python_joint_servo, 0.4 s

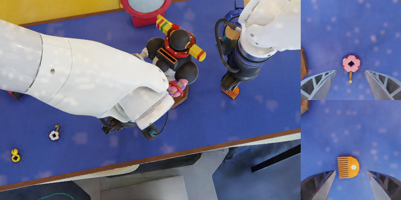R joints 28 -55 -69 -103 116 37 -4, 371 -242 255, 0 -1 -100, 62 -79 1, 44. L joints -16 -77 44 -114 -16 36 -45, 327 54 255, 19 12 -97, -52 85 0, 42. Camera 78 31 1036, 34 -5 -94, -15 -99 0
right.servo_j([0.486, -0.953, -1.196, -1.790, 2.018, 0.653, -0.074])
right.gripper.move(0.044)
left.servo_j([-0.283, -1.352, 0.776, -1.996, -0.282, 0.622, -0.789])
left.gripper.move(0.042)

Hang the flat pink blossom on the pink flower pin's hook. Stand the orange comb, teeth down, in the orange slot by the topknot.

right.servo_j([0.412, -0.987, -1.193, -1.755, 1.962, 0.620, -0.052])
left.servo_j([-0.242, -1.366, 0.809, -1.968, -0.249, 0.607, -0.756])
left.gripper.move(0.041)
